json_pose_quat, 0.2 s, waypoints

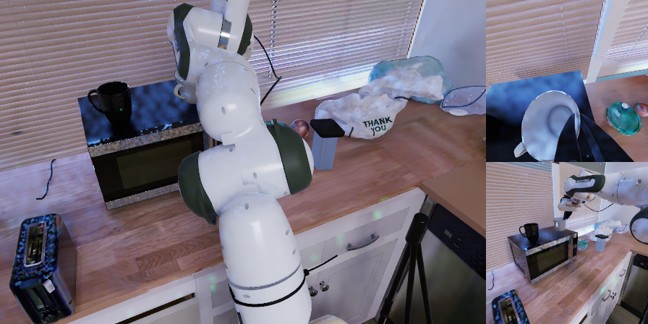R 800 -178 349, 52 4 -85, -14 -98 -13, 7. Camera -191 181 848, 71 -34 -62, -43 -90 0
{"arm": {"position": [0.800, -0.178, 0.349], "rotation": [0.043, -0.959, 0.082, -0.268], "gripper": 0.007}}

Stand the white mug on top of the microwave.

{"arm": {"position": [0.805, -0.172, 0.353], "rotation": [0.045, -0.959, 0.094, -0.263], "gripper": 0.001}}
